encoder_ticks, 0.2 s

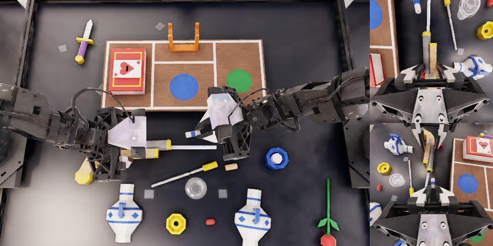R joints -9 12 45 -43 -15 27, 32 -33 44, -8 71 -70, 99 15 4, 12. L joints -2 4 49 5 18 -9, -4 131 18, 1 -34 -94, -100 -4 0, 39. Camera -131 -2 693, 27 1 -96, 0 -100 -1
1941,2180,2562,1555,1873,2360,12,2020,2093,2605,2105,2248,1941,39

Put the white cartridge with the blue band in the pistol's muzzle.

1991,2193,2533,1809,1928,2215,0,2020,2093,2605,2105,2248,1941,25
